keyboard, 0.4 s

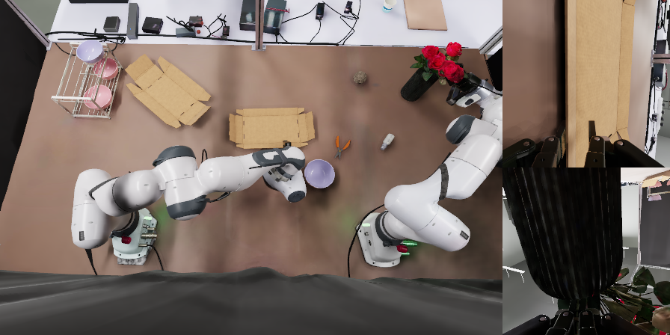R 824 987 809, -82 -23 52, -51 -9 -85, 4. L 149 1195 522, -4 53 85, -3 -85 53, 26. Camera 1219, -1 95 32, 100 1 0

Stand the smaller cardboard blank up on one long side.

R> r1 x4 L> x1
